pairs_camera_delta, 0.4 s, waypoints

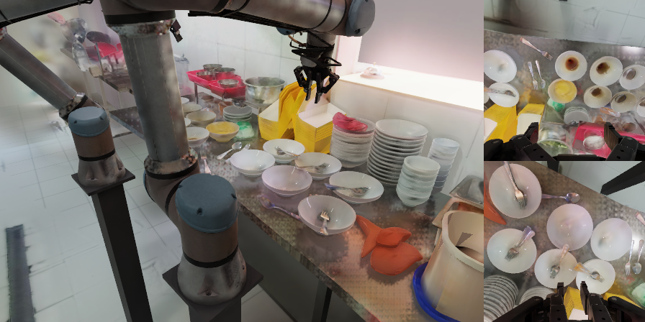R 222 -200 936, 4 73 69, -84 -35 42, 25. L -260 -458 1134, 34 62 71, -71 -32 62, 88. Camera 598, 0 -88 -47

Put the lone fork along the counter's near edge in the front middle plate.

R: position x=-112 y=+38 z=+157 rotation rx=-6.1 ry=-16.7 rz=-9.1 grip=+1
